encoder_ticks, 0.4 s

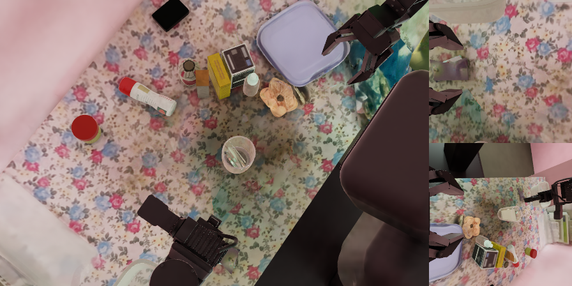R joints -34 -100 87 -130 -34 -3 20, 215 -246 185, 19 67 -72, 96 -26 0, 69. L joints -5 50 -43 -114 117 40 75, 236 192 52, 1 -2 -100, 4 -100 2, 70. Camera 205 189 1199, 12 -16 -98, -81 -59 0
1664,913,3041,568,1659,2015,2277,69,1995,2617,1553,748,3381,2508,2906,70

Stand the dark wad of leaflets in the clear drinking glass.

1664,913,3041,568,1659,2015,2277,70,1991,2606,1541,774,3364,2502,2899,72
